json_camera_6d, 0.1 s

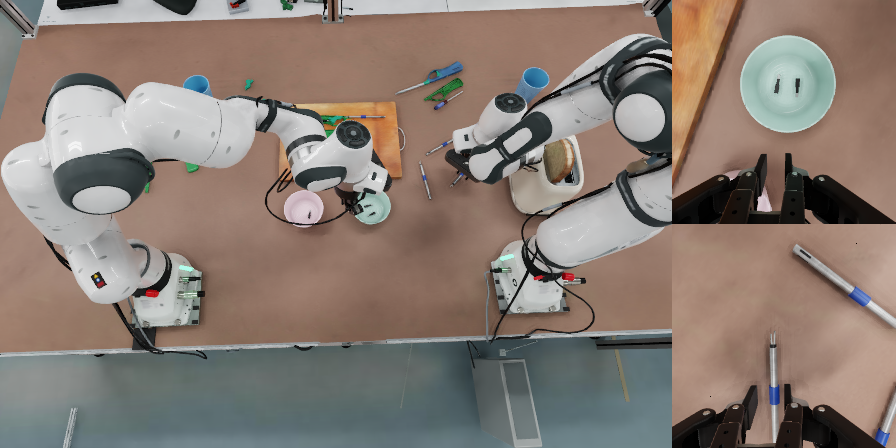R 414 -164 1199, 1 34 94, -74 -63 23, 30. L 31 -55 1066, 0 35 94, 44 84 -31, 21. Camera 1098, -1 -33 -94
{"right": {"position": [0.414, -0.164, 1.199], "rotation": [-0.669, 0.701, -0.247, -0.744, -0.627, 0.233], "gripper": 0.030}, "left": {"position": [0.031, -0.055, 1.066], "rotation": [0.896, -0.416, 0.155, 0.444, 0.839, -0.314], "gripper": 0.021}}

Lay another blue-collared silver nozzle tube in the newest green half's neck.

{"right": {"position": [0.414, -0.164, 1.196], "rotation": [-0.668, 0.703, -0.244, -0.744, -0.627, 0.230], "gripper": 0.030}, "left": {"position": [0.030, -0.058, 1.071], "rotation": [0.919, -0.376, 0.119, 0.394, 0.867, -0.306], "gripper": 0.022}}
